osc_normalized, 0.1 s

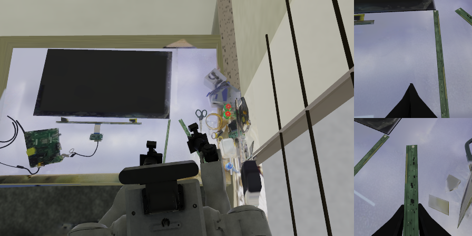R 437 -127 17, 61 32 -73, 37 -92 -10, 19. L 375 60 47, 70 -13 -71, -19 -98 -1, 0. Camera 44 -38 1406, 34 -2 -94, -10 -100 -1

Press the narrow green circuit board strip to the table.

[0.004, -0.001, -0.012, 0.006, -0.001, -0.006, 0.73, -0.002, 0.024, 0.015, -0.001, 0.004, -0.003, 1.00]
